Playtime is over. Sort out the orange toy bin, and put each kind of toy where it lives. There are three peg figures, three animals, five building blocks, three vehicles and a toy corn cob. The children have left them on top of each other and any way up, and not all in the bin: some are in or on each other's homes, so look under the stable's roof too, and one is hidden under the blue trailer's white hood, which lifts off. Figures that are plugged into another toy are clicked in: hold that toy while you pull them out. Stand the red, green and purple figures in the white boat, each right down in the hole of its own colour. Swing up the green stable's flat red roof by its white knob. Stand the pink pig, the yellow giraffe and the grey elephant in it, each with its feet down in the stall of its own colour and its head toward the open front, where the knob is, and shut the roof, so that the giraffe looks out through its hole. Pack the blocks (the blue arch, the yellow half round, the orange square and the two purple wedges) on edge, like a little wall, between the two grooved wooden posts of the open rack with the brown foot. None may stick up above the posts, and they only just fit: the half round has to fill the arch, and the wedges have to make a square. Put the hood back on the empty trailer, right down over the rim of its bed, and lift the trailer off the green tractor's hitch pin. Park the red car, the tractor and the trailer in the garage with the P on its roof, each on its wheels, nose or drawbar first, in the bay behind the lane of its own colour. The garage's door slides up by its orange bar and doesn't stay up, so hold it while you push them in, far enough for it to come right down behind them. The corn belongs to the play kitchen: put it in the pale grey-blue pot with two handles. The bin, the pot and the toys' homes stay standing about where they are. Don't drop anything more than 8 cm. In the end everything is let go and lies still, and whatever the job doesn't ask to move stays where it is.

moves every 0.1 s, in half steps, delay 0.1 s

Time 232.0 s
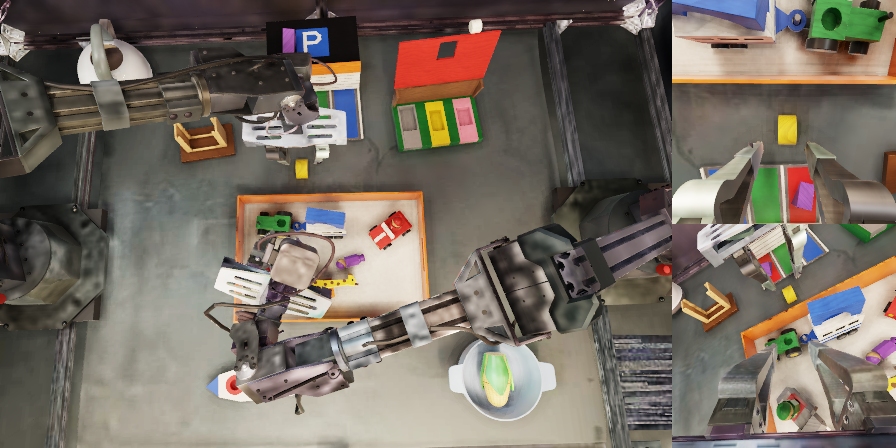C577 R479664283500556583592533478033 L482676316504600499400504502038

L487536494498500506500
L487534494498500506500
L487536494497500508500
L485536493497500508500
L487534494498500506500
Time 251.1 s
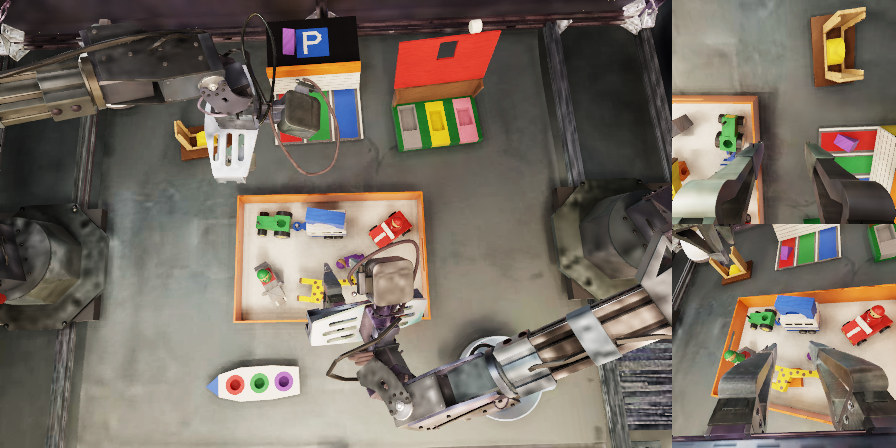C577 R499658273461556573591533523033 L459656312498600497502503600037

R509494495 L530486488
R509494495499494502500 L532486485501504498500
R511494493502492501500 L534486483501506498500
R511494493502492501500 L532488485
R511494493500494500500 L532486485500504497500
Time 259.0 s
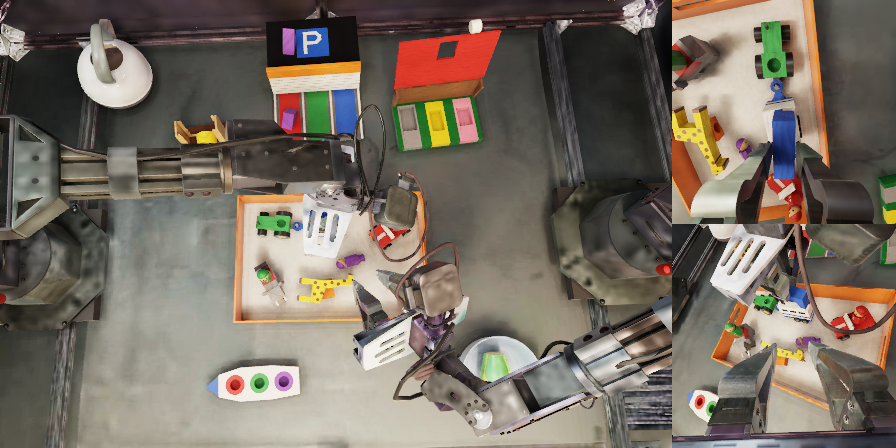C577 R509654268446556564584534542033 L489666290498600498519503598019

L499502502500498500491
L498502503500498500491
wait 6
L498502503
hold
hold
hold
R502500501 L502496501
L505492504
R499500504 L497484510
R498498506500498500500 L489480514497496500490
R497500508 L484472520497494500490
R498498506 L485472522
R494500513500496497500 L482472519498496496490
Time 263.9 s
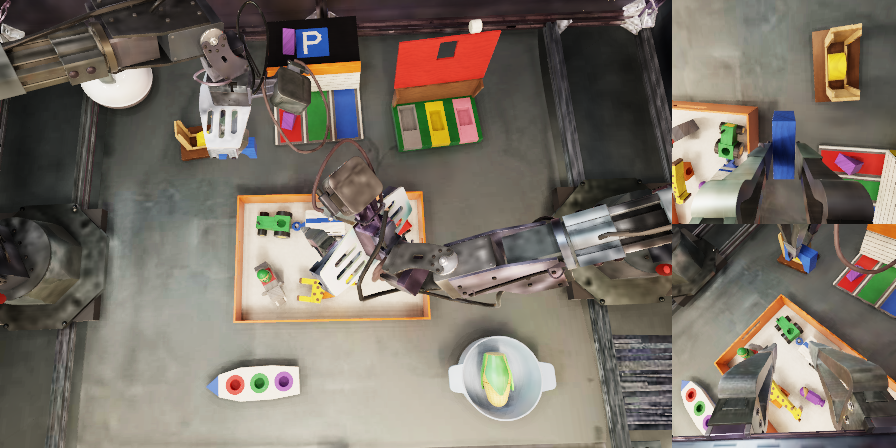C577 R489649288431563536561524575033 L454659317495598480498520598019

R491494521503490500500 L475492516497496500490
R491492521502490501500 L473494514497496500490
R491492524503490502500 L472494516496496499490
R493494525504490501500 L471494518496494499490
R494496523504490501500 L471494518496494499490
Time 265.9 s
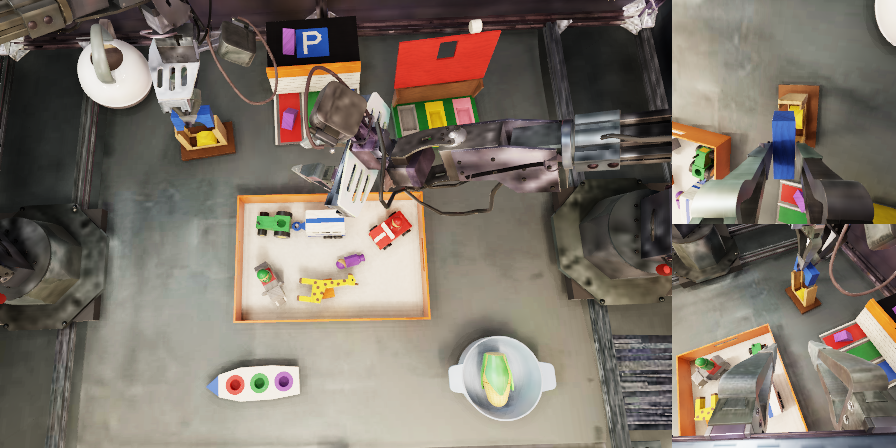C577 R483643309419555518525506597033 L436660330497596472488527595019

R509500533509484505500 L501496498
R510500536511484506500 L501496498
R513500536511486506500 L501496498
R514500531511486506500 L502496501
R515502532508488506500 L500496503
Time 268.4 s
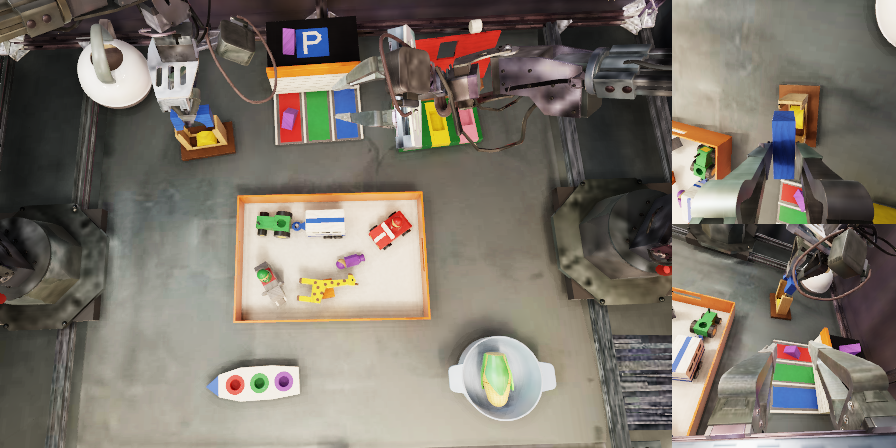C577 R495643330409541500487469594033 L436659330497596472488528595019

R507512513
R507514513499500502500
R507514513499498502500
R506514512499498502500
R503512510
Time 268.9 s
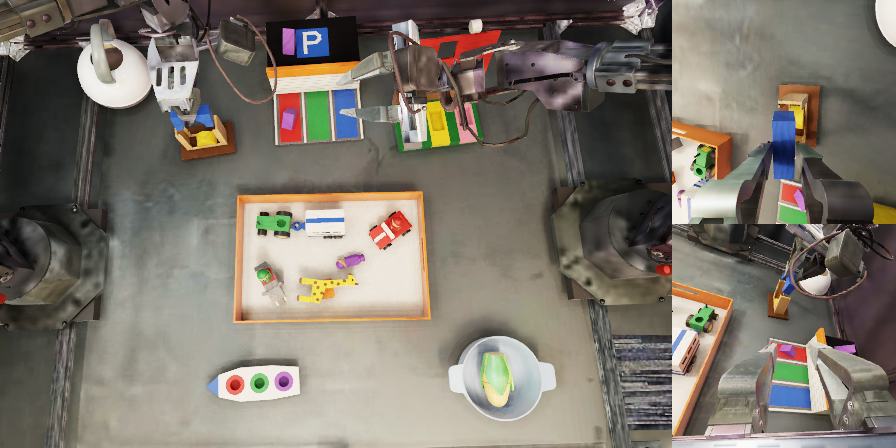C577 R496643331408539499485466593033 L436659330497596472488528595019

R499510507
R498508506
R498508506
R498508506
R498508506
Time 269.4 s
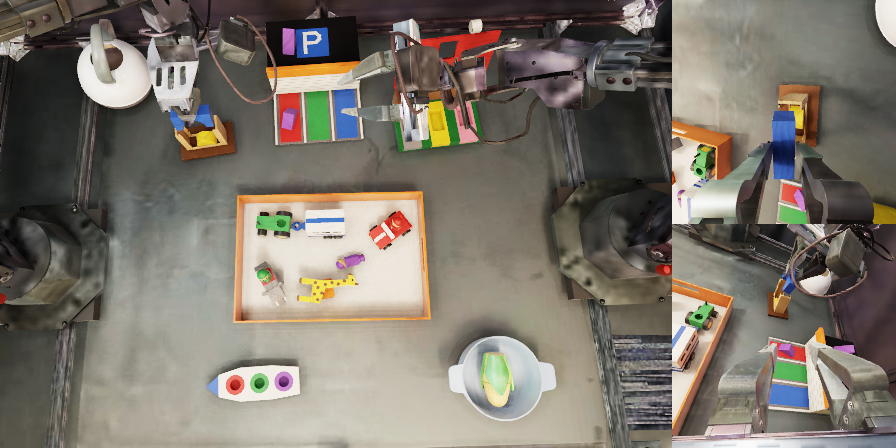C577 R497644332408539499484465592033 L436659330497596472488528595019

R498506506
R498506506
R498504506
R499500504
R499498504
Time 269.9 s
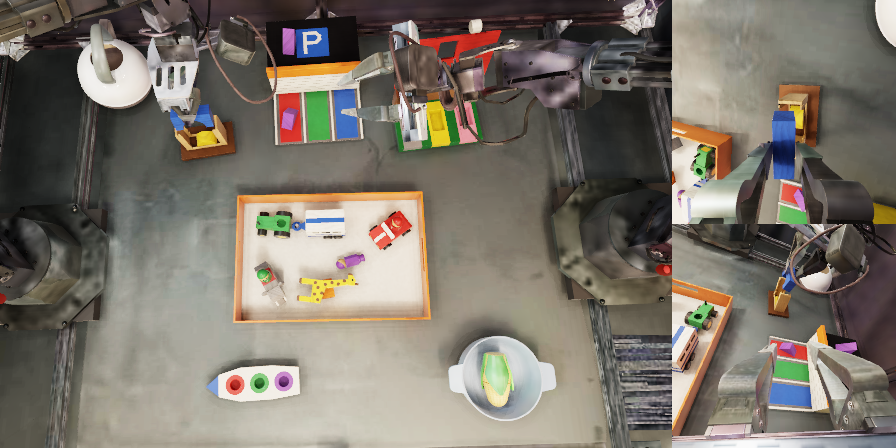C577 R496645332408539499484467593033 L436659330497596472488528595019

R499498502
hold
hold
hold
L500500500
L499498502
L498498503
L498498503
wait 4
L500502500
L502506501497500500490
L500512500496500502490
L500518497495500503490
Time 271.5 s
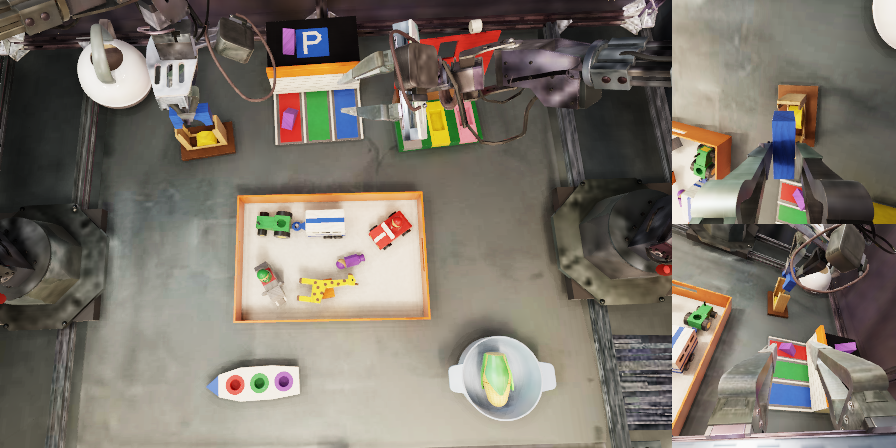C577 R496645332408539499485467593033 L436659331497596472488528595019

L498518496495500503490
L498516496
L497514495
L498512493
L498512493
L498514493
L498514493
L496514492498500496490
L493514492499498492490
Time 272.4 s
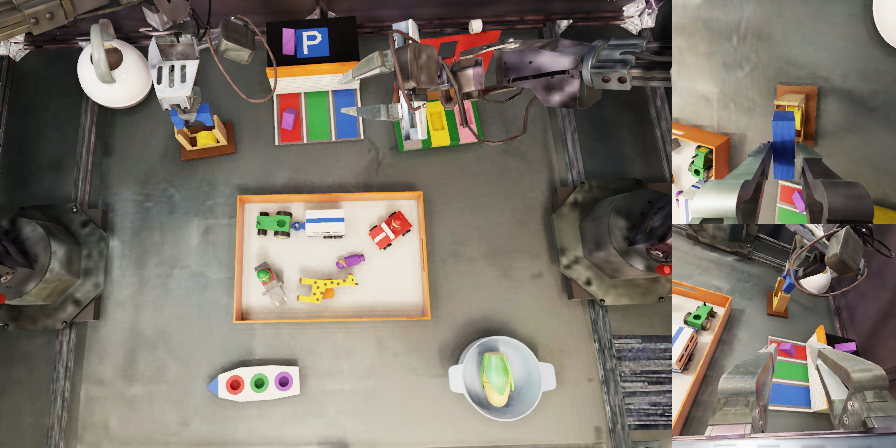C577 R496645332408539499485467593033 L436660331497596471488528595019

L494512495500498490490
L497506498502496488490
L500504497501498493490
L500504500
L498506499
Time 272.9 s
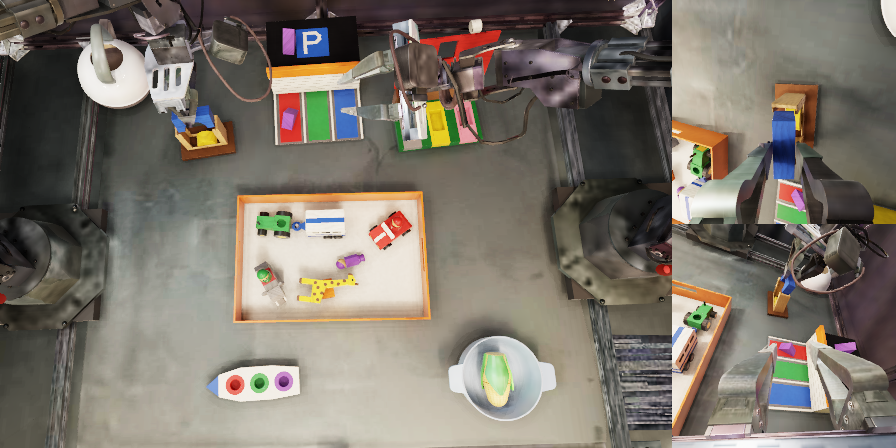C577 R496645332408539499485467593033 L435662331503596471488529595019

L498506496501500498490
L499506492506500499490
L499506489509500502490
L499504489507500501490
L500504487510500503490
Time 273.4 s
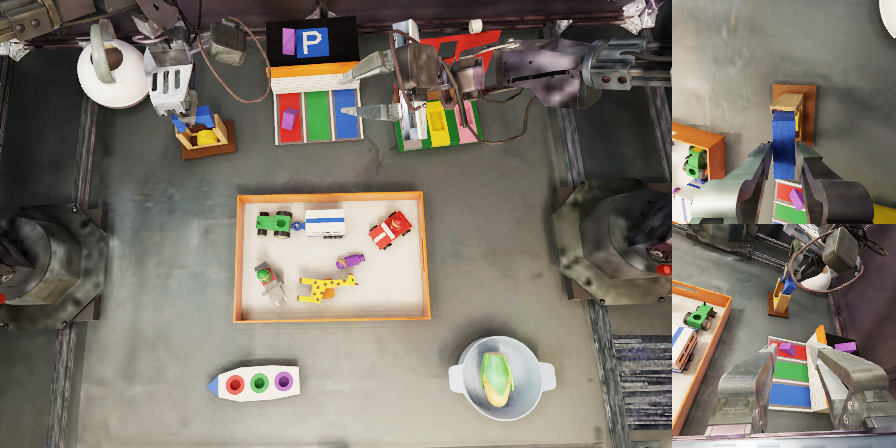C577 R496645332408539499485467593033 L435663331504597475488526596019

L500506484515500504490
L503504487513502503490
L502506488513502503490
L500508487515500504490
L500508487518500504490
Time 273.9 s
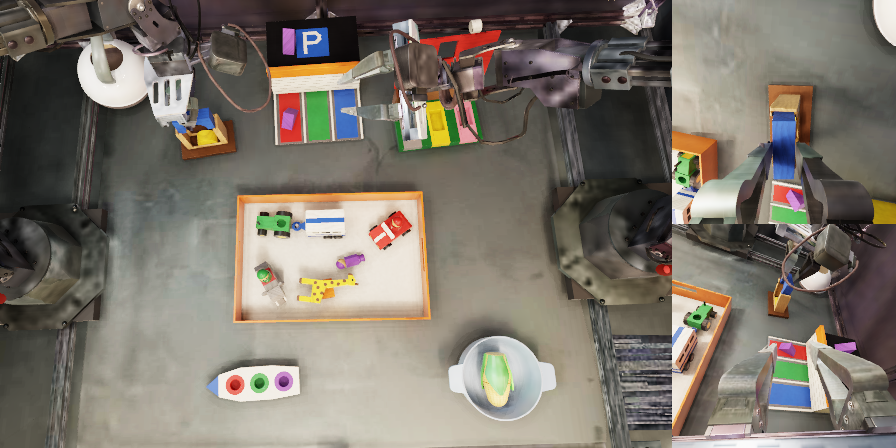C577 R496645332408539499485467593033 L435664330503599484488516598019

L500508487519502505490
L501508493516502505490
L500508497512502504490
L500506497506500502490
L498506496
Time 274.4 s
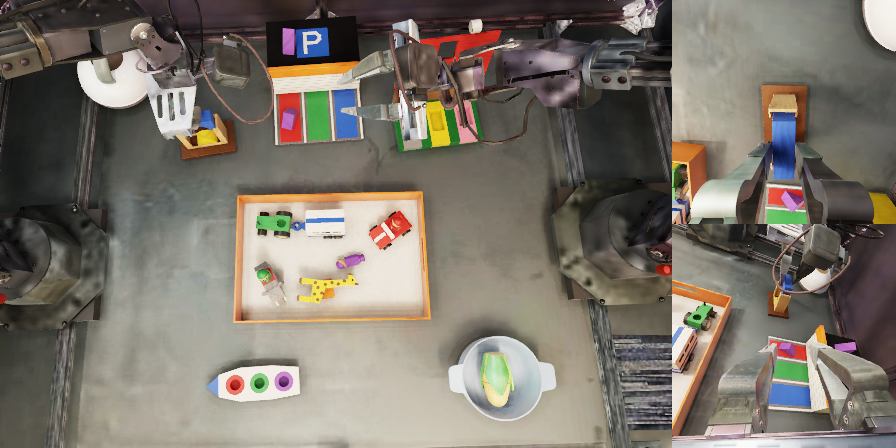C577 R496645332408539499485467593033 L435665330500600495488505599019

L498504496
L499504494
L498502496
L498502496
L499502494
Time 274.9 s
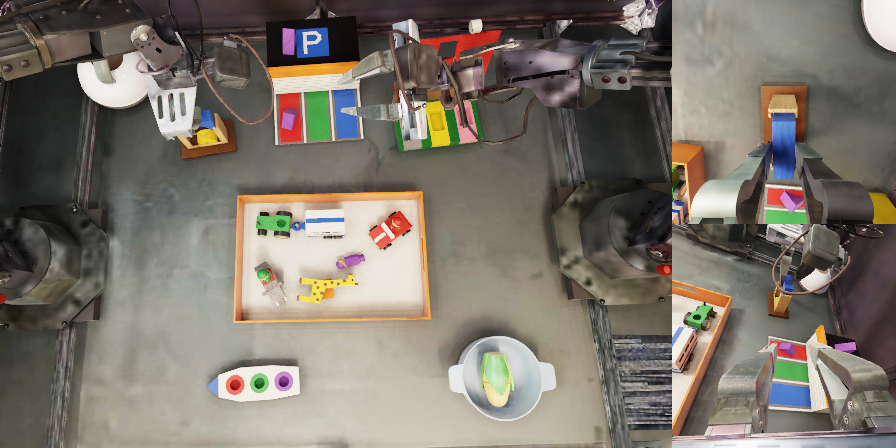C577 R496645332408539499485467593033 L435665330500600496488504599019

L499502494
L501502496
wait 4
L498504499
L500506500
L498516499
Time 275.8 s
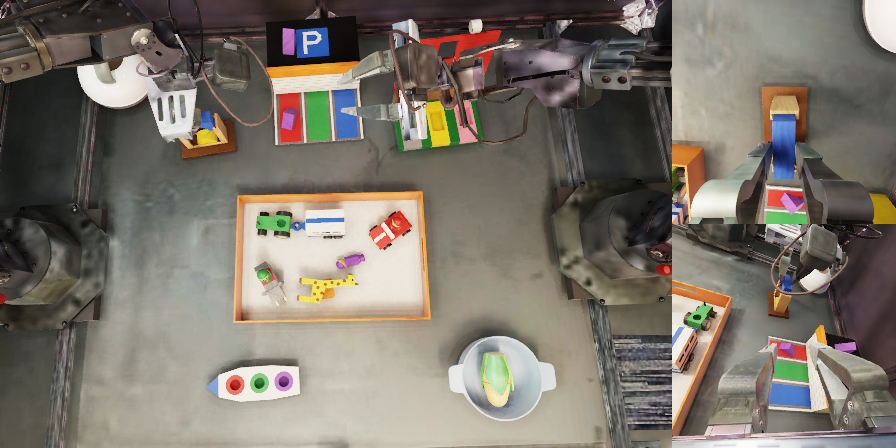C577 R496645332408539499485467593033 L435666330500600497487503599019

L498522499
L498524499
L498526499
L498526499
L498526499
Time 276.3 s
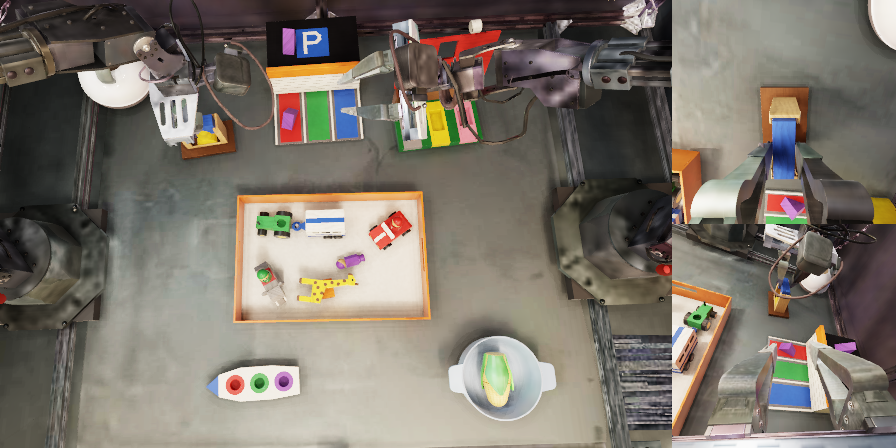C577 R496645332408539499485467593033 L435669329501600497488503599019

L498524499
L497524500
L499520502
L497518500500498503490
L497518500
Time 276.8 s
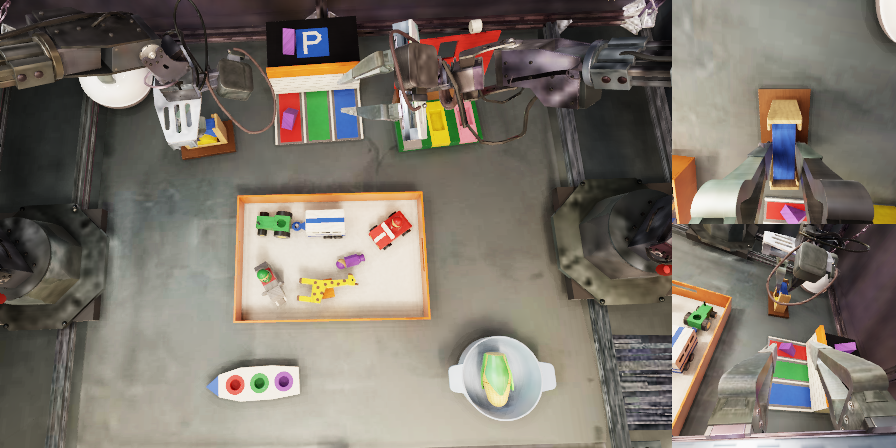C577 R496645332408539499485467593033 L435672329501600497487503599019

L500518500
L500518500
L500520500
L498520499
L498518499
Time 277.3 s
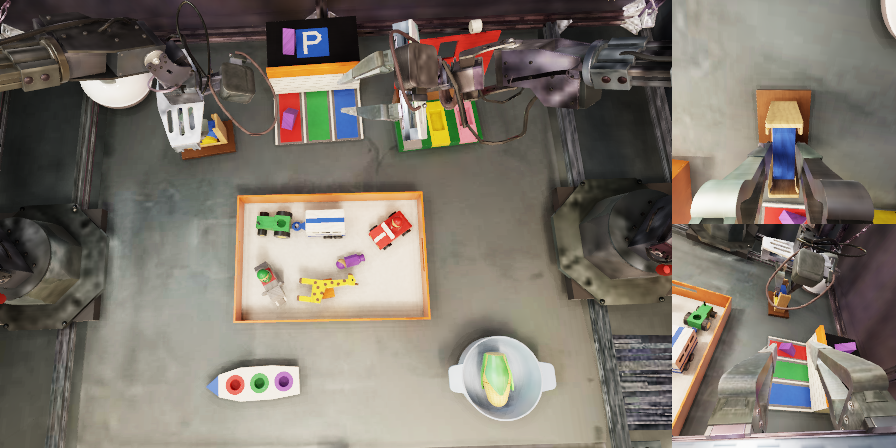C577 R496645332408539499485467593033 L435674330500600498487502599019

L499516502
L499516502
L499518502
L499516502
L499514502
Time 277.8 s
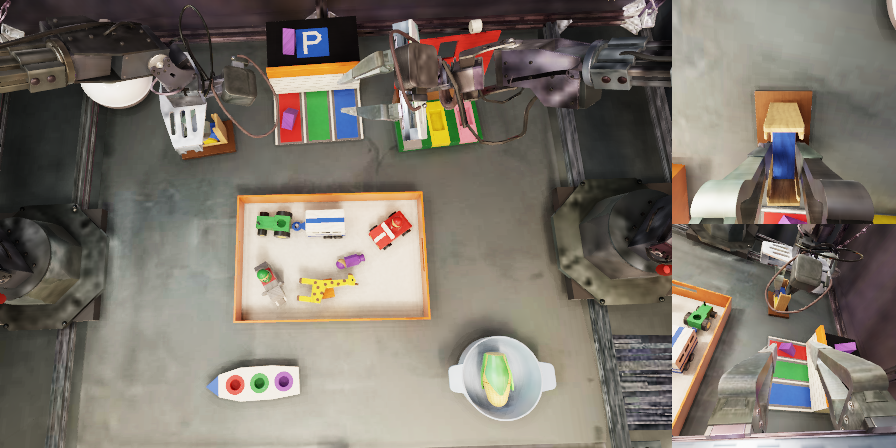C577 R496645332408539499485467593033 L435676330500600498487502599019

L500512500
L500510500
L499508502
L500508503
L500508503
L500506500
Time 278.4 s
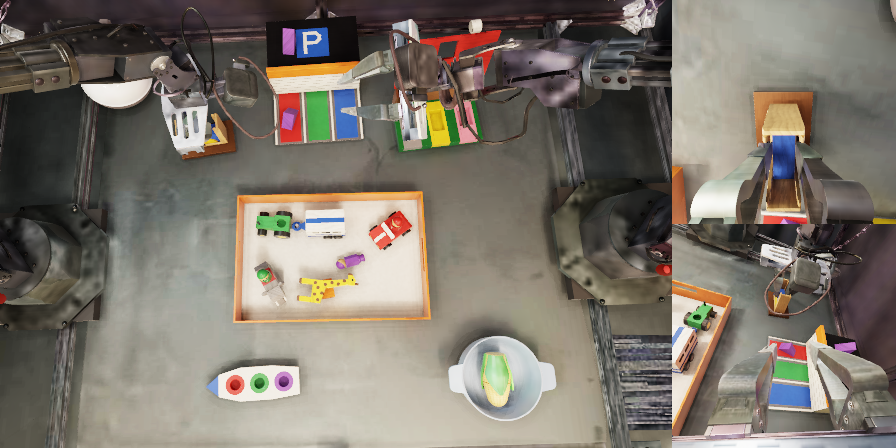C577 R496645332408539499485467593033 L435677330500600498487502599019

hold
hold
L499502502498500499515
L500502500497500500515
L499500502500500500510
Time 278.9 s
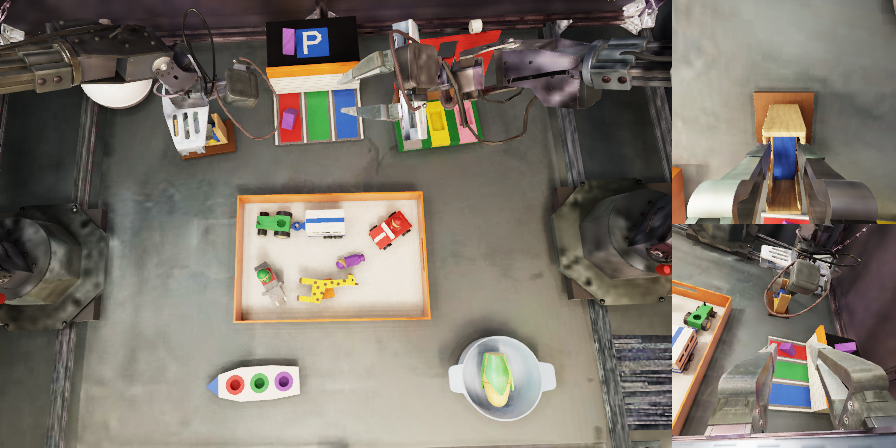C577 R496645332408539499485467593033 L435678329500600497487503599027

hold
L500496503
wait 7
R491496493502506501520
R483494486501510498520
R473500489502520491512
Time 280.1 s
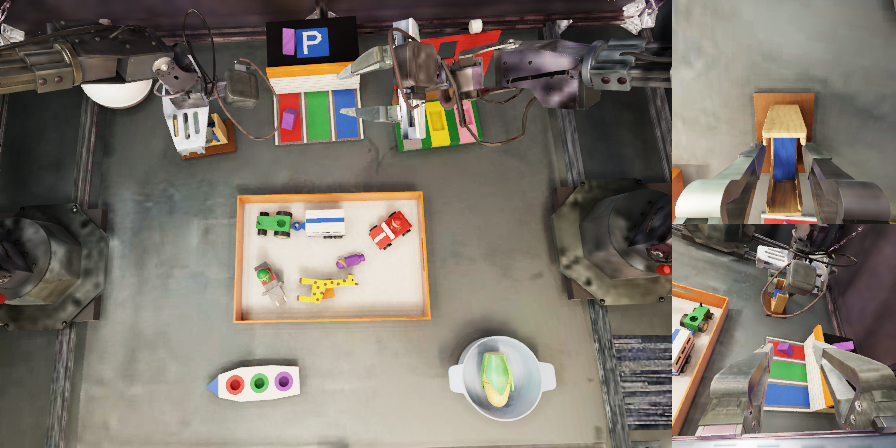C577 R496645333408539501488467594046 L435678330500600497487503599033

R468502498502528488500
R466510498498530483500
R469516494492530478500
R480534477488526470500
R487548464483520466500
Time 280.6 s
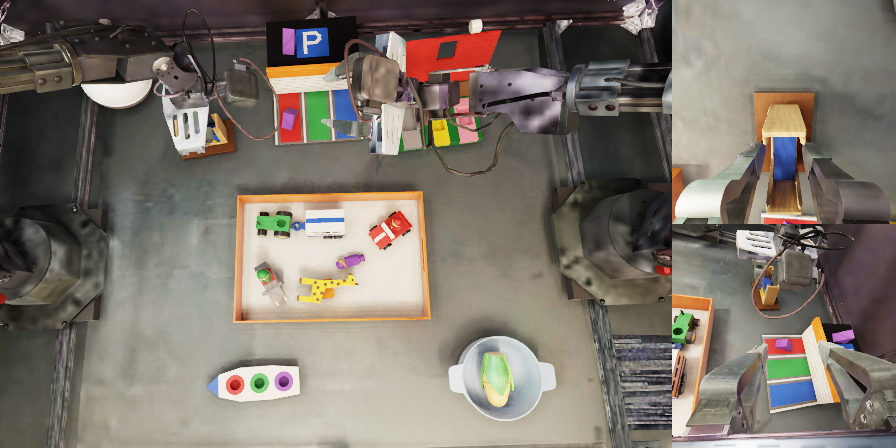C577 R491647332416550519503470595053 L435678330500600497487503599033

R495554445484516469500
R497534462491508480500
R498516480494498488500
R500520477491498485500
R502520478487500484500
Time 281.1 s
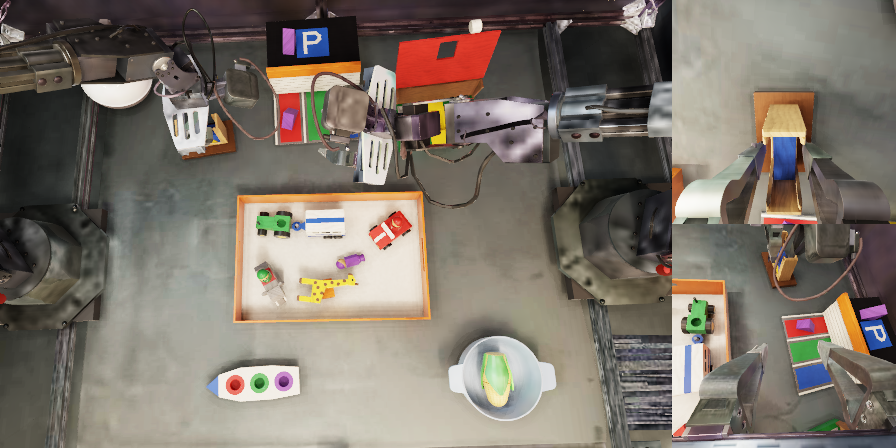C577 R490655324427565521507476597053 L435678330500600497487503599033

R500522472483502486500
R501526447480500484500
R505532430479498481500
R507534424482494478500
R510532423483492479500
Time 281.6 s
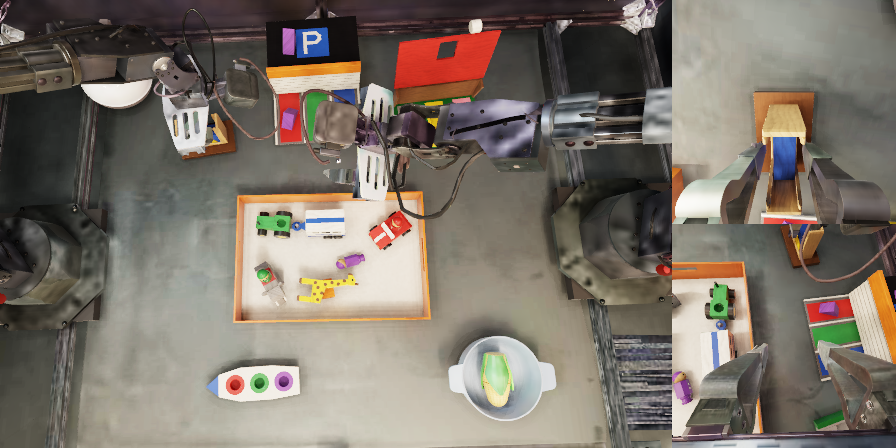C577 R492660315436575513505487599053 L435678330500600497487502599033

R512528430485492480500
R511522438487492484500
R508518448488492486500
R505512465493494492500
R504510473495494493500
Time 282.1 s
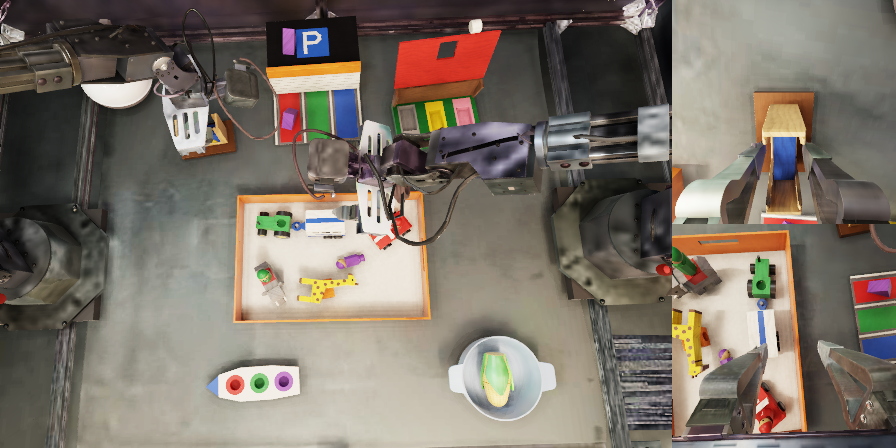C577 R495665302445584501500499600053 L435678330500600497487502599033

R504510473497494495500
R504510473495494493500
R504510475497494495500
R503510480497494495500
R502508481499494494500
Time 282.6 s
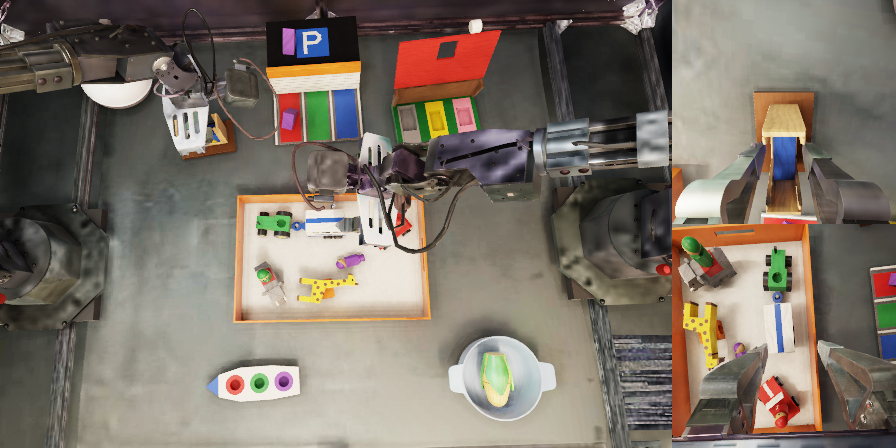C577 R496667297448585496498503600053 L435678330500600497487502599033

R502508484499496494500
R500506484
R497506488
R497506490
R498506493
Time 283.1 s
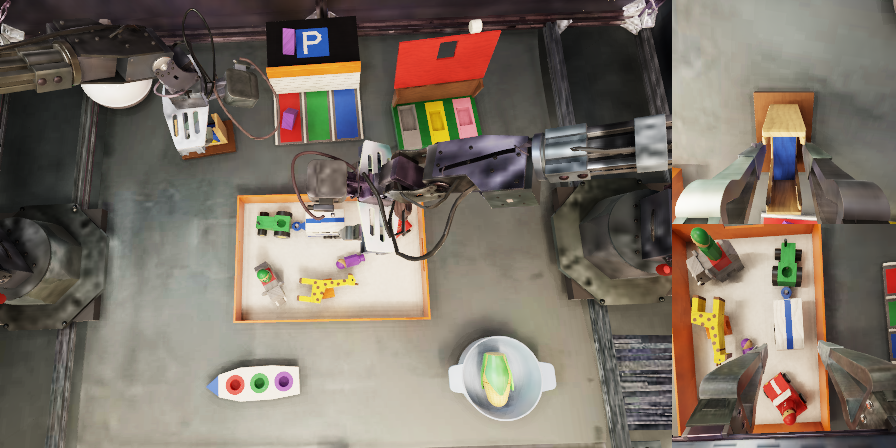C577 R497667294450586495497504600053 L435678330500600497487502599033

R495502496
R497504498
R498504499
R497502498
R497502498
hold
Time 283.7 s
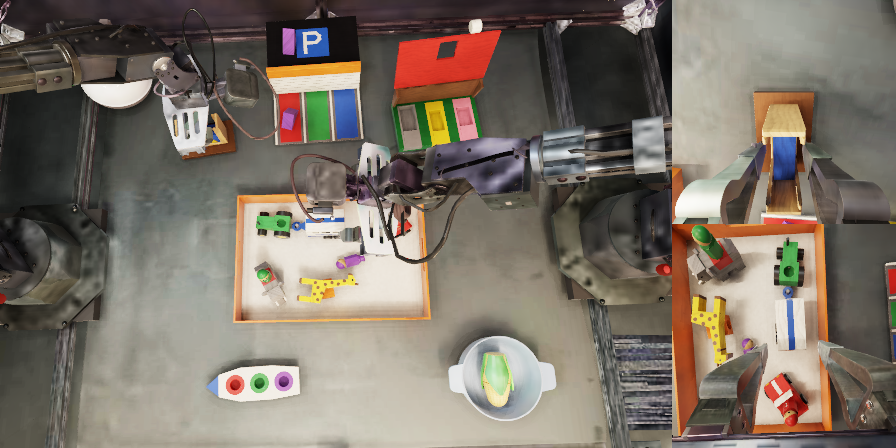C577 R497668294450587495496504600053 L435678330500600497487502599033

hold
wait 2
R500506500
R497512500
R490524500
R484530500
